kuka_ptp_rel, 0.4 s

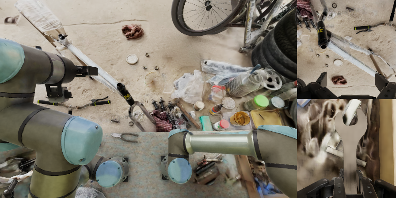R joints -9 -44 58 -95 -92 -10, 13 -924 250, -1 17 -99, 100 4 0, 25. L joints 71 -122 93 -91 -83 -16, 370 225 692, 49 -3 -87, 1 100 -3, 88. Camera 77 1 1135, 38 -4 -93, -4 -100 3

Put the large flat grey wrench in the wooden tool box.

R: PTP_REL {A1 0.00, A2 0.22, A3 0.42, A4 -0.64, A5 0.00, A6 0.00}
R: GRIP(0.4)
